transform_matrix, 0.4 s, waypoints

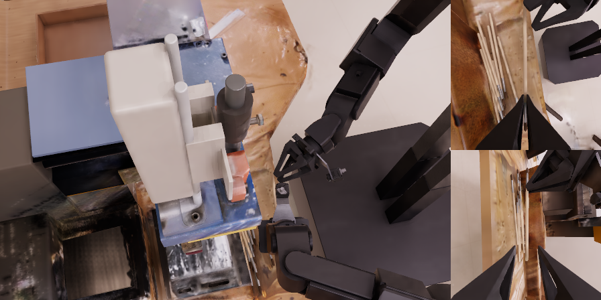R 390 24 60, 86 44 -27, 32 -5 95, 37. L 431 153 63, -7 -37 -92, -98 17 1, 4. Camera 602 386 1019, -9 -43 -90, -98 21 0
right matrix: -0.407 0.321 0.855 0.390 0.895 -0.049 0.444 0.024 0.184 0.946 -0.267 0.060; gripper: 0.037
left matrix: -0.158 -0.985 -0.072 0.431 -0.911 0.173 -0.373 0.153 0.380 0.007 -0.925 0.063; gripper: 0.004

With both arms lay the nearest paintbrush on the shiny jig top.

right matrix: -0.403 0.316 0.859 0.408 0.896 -0.055 0.441 0.034 0.187 0.947 -0.261 0.058
left matrix: -0.165 -0.984 -0.060 0.432 -0.914 0.176 -0.365 0.159 0.370 -0.006 -0.929 0.069; gripper: 0.000
